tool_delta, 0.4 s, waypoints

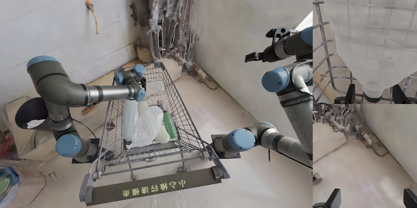R 508 587 536, 0 87 49, 100 0 0, 87. L -243 994 600, -38 92 3, 21 12 -97, 56. Camera 1429, -2 90 44, 100 2 0

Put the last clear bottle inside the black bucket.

R500500500500500500501 L498499508500500500499
